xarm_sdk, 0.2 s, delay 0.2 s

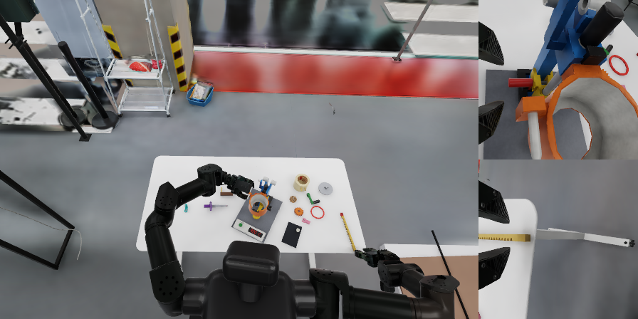R 274 -582 59, 50 6 -86, -15 99 -1, 34. L 558 -35 113, 12 -58 -80, -82 40 -41, 48. Camera -109 45 1399, 56 -1 -83, 2 -100 2
right.set_servo_cartesian([273.7, -581.7, 59.3, -179.3, 30.1, -171.3])
right.set_gripper_position(296)
left.set_servo_cartesian([557.8, -35.4, 112.6, -152.7, -25.5, -128.5])
left.set_gripper_position(425)

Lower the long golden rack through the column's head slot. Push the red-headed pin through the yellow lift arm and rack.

right.set_servo_cartesian([294.3, -575.8, 22.1, -179.5, 30.1, -171.3])
right.set_gripper_position(299)
left.set_servo_cartesian([560.0, -51.3, 92.8, -154.1, -26.0, -127.6])
left.set_gripper_position(263)
